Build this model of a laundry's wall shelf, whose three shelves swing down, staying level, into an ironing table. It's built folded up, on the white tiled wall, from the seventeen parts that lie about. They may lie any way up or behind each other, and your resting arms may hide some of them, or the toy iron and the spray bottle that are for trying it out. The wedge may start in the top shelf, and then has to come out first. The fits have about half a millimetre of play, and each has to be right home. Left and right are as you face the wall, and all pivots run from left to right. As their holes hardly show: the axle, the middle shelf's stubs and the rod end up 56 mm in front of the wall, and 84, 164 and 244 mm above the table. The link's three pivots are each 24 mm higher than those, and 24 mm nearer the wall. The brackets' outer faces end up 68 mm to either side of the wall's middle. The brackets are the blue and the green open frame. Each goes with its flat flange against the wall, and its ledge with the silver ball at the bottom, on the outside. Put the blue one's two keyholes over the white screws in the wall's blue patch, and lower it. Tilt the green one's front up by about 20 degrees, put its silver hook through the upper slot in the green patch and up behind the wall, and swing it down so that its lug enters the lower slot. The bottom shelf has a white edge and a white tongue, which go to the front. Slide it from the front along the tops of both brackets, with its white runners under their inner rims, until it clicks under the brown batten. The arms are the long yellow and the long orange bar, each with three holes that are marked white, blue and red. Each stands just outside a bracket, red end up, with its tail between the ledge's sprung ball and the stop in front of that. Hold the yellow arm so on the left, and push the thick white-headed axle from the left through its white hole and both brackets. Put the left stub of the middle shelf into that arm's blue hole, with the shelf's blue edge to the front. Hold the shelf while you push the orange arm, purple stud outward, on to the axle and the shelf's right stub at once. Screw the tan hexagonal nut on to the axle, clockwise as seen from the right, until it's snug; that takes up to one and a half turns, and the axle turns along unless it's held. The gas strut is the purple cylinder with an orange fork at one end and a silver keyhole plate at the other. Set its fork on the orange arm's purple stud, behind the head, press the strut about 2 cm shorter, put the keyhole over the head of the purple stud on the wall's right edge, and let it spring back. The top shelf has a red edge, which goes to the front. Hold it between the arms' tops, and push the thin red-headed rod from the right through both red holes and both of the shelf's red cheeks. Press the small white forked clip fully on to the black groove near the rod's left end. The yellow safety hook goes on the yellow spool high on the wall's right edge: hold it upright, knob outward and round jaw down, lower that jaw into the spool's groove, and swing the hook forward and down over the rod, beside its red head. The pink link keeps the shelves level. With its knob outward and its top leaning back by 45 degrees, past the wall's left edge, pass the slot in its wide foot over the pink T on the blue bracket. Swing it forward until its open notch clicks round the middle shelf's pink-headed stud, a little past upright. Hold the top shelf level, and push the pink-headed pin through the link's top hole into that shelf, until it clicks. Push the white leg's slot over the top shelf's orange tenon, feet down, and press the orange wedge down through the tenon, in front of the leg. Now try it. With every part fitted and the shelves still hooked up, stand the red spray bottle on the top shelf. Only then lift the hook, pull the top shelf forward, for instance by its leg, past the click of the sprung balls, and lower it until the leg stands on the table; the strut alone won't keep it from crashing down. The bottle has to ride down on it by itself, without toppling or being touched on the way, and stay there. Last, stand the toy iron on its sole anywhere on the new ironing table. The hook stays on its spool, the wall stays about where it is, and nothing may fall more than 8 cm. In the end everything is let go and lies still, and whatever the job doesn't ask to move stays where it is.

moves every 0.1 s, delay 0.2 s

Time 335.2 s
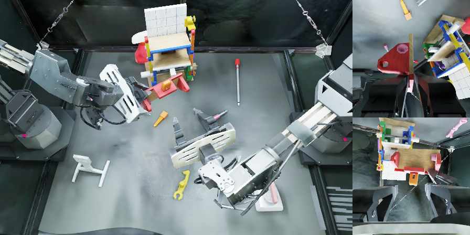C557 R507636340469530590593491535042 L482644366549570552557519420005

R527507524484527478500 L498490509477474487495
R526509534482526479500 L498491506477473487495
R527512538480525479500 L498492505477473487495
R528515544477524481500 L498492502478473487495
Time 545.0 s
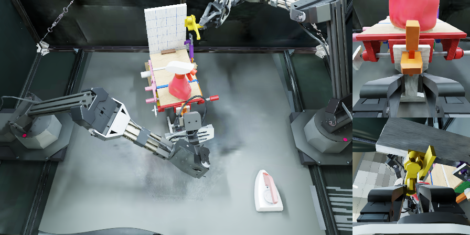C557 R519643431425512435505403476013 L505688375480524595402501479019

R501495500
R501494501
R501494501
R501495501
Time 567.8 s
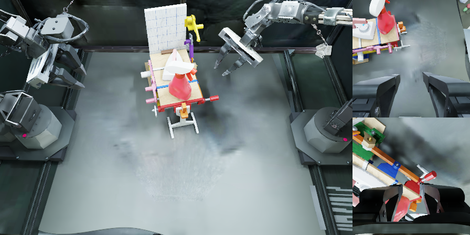C557 R537664399446581478432472568025 L444625359560580500501500600034

R518524492480511512500
R516524491479511512500
R515526491478512512500
R511525491478512512500
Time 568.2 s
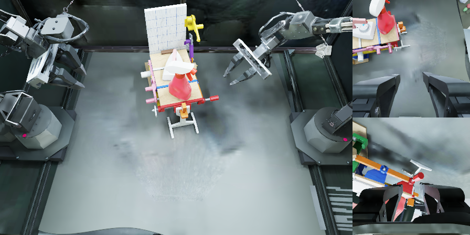C557 R544671395431566471444477580025 L444625359560580500501500600034

R508523491478512512500
R504516494484508508500
R497513495485508507500
R493512494485508508500
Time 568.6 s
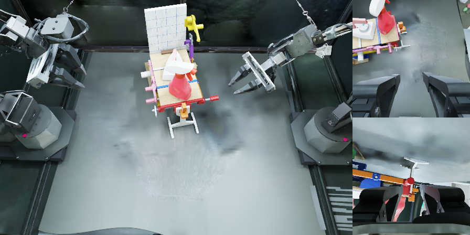C557 R547678391419549467456487589025 L444625359560580500501500600034

R493511494486507507500
R493508495490505505500
R492506497493503502500
R492506495494502501500
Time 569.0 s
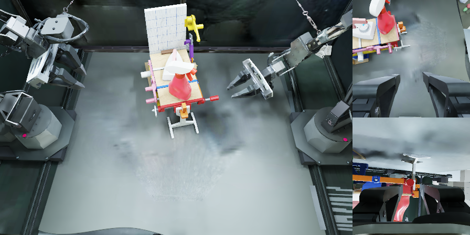C557 R545680390413538468463495593025 L444625359560580500501500600034

R492505495495501501500
R492506496496501501500
R492506496496501500500
R494505498497501500500
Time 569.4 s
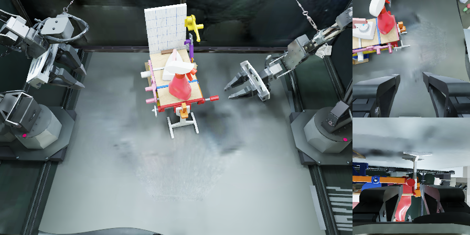C557 R543680389412535468465497594025 L444625359560580500501500600034

R496505499497501500500
R498505500
R499505500
R499505501
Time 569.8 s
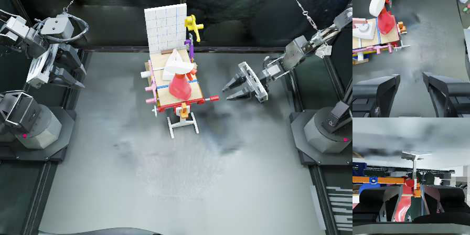C557 R541680388412535468465498594025 L444625359560580500501500600034

R499505500
R499503501
hold
hold
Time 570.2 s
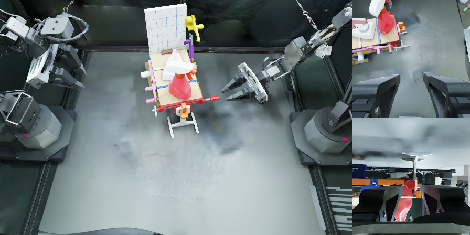C557 R541681388412534468466500594025 L444625359560580500501500600034

hold
hold
hold
R500500500500500500474
R500500500500500500474
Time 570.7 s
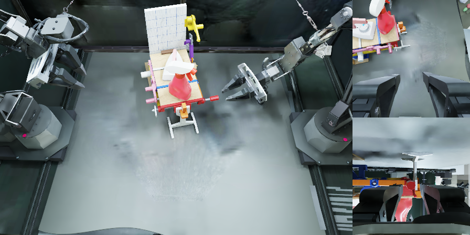C557 R541682388412534468466500594025 L444625359560580500501500600034

R500500500500500500488
hold
hold
hold
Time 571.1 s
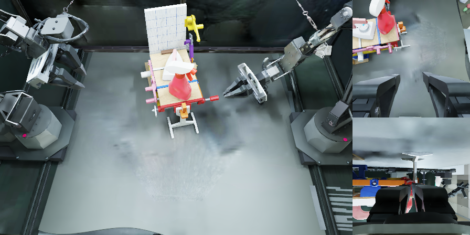C557 R541682388412534468466500594000 L444625359560580500501500600034

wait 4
R498500499
R497500499
R496500499
R495500499
R495500499
R495501499
R495501499
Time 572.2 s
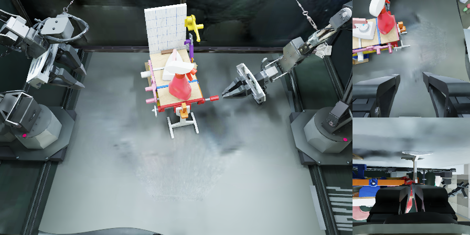C557 R539681388412534468466500594000 L444625359560580500501500600034

R495500499
R495500500
R495500500
R495500500
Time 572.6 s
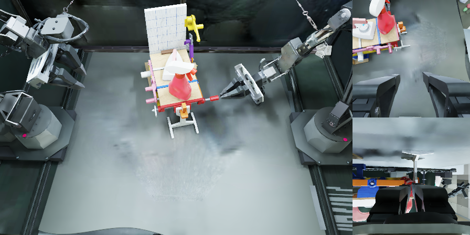C557 R538681387412534468465500594000 L444625359560580500501500600034

R495500499
R496500500
hold
hold
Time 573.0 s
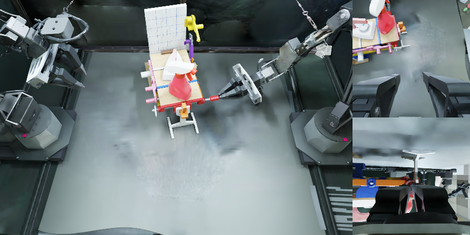C557 R536681387412534468465499594000 L444625359560580500501500600034

hold
hold
R509497503
R518494504
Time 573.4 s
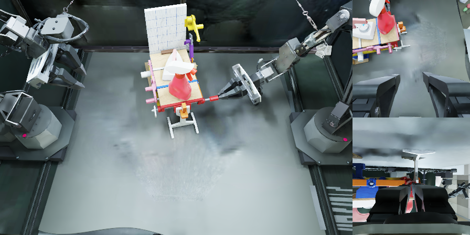C557 R536681387412534468466500594000 L444625359560580500501500600034

R527490507505498501500
R532487508509495502500
R531484503517489503500
R529483498524483505500
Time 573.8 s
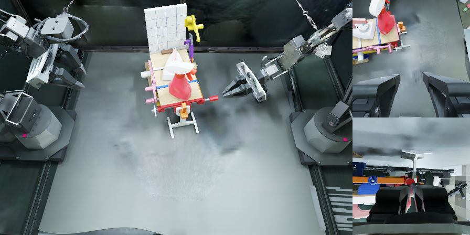C557 R541680388412535466463497593000 L444625359560580500501500600034

R524481493528480505500
R520479494530479506500
R517478492531479506500
R516477492531479506500
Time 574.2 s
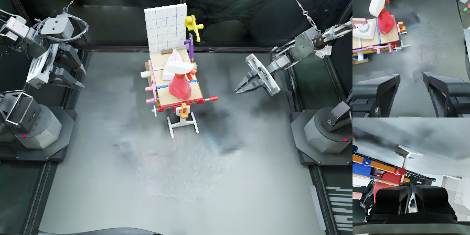C557 R550674387418541459446471579000 L444625359560580500501500600034

R514477491531479506500
R512477489531479506500
R510477487531478506500
R509476486531478506500
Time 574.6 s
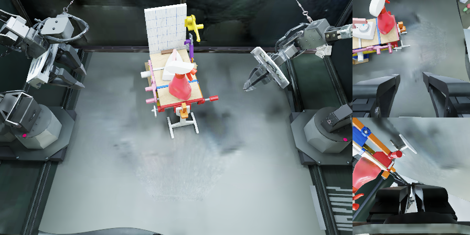C557 R555666383427552456432444547000 L444625359560580500501500600034

R509476486531478506500
R508475486531478506500
R507475486531478506500
R506475486531478506500
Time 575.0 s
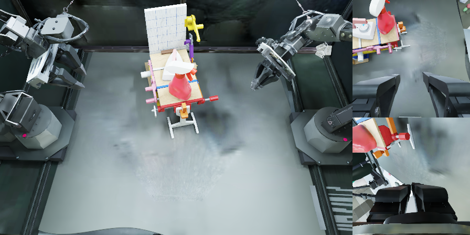C557 R558658378435563458429430505000 L444625359560580500501500600034

R506475486531478507500
R506474486531478507500
R506474486531478507500
R505473485531479506500
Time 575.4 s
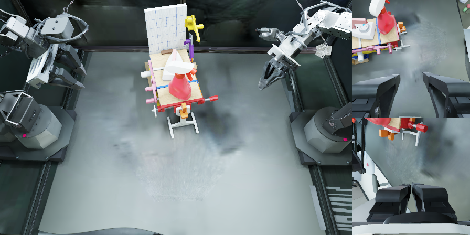C557 R560650372441574466438432460000 L444625359560580500501500600034

R504472486531479507500
R504471486531479507500
R505471486531479507500
R504470485531479507500
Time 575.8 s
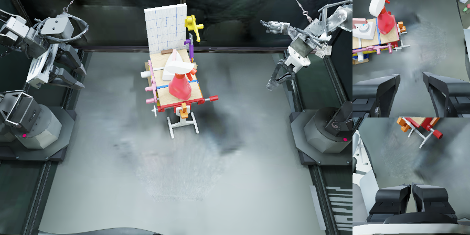C557 R563641365444580479458451424000 L444625359560580500501500600034

R504470486528480507500
R504471487526481507500
R503475491522486505500
R502477492518489505500
